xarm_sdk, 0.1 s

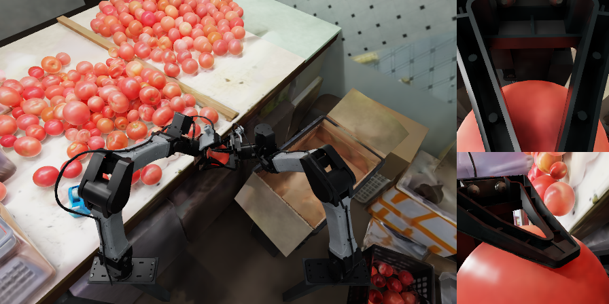R 362 53 131, -9 99 -11, -1 -11 -99, 91. L 364 43 128, 6 -86 -51, -100 -8 3, 80. Camera -165 27 923, 57 -2 -82, 0 -100 2
right.set_servo_cartesian([361.6, 53.1, 130.6, -96.5, 1.2, 4.8])
right.set_gripper_position(784)
left.set_servo_cartesian([364.0, 42.9, 128.2, 177.0, -59.3, -82.6])
left.set_gripper_position(688)

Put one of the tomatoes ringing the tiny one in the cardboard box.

right.set_servo_cartesian([362.4, 53.3, 131.4, -96.4, 0.8, 4.8])
right.set_gripper_position(739)
left.set_gripper_position(672)
